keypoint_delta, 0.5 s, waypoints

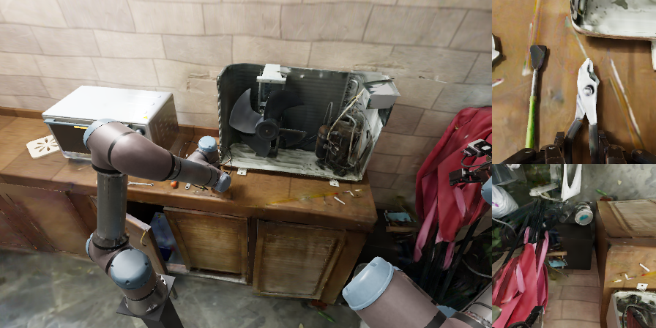R 692 647 592, 11 87 48, -98 2 18, 88. L -154 1044 960, 2 98 17, 99 0 -12, 39. Camera 1069, 0 69 73, 100 0 0

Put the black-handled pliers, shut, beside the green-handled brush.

R500500500504500499496500501 L501510499514500500486500502
